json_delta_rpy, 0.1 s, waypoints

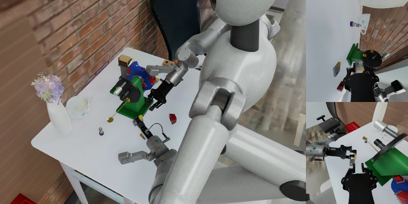R 302 37 125, 34 70 -63, 87 -49 -8, 24. L 317 118 85, 80 -54 -24, 32 6 94, 32. Camera -76 710 983, 32 -60 -73, -88 -47 0

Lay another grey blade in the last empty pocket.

{"right": {"position": {"x": 2.6, "y": 6.5, "z": 0.7}, "rotation": {"roll": 0.6, "pitch": 2.5, "yaw": -1.0}, "grip": 0.36}, "left": {"position": {"x": -0.2, "y": -0.9, "z": 0.2}, "rotation": {"roll": -0.1, "pitch": -0.3, "yaw": 0.1}, "grip": 0.00}}
